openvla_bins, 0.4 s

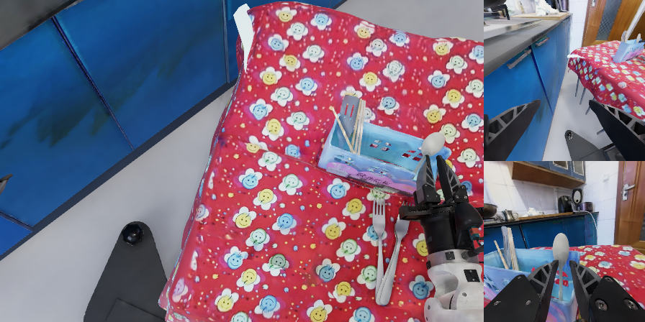R 323 8 902, -4 -92 40, 99 2 16, 21. L -403 4 831, 55 -41 73, 74 64 -20, 82. Camera 950, 0 -31 -95

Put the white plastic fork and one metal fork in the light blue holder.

131 160 89 86 132 126 67 128 128 128 128 128 128 255
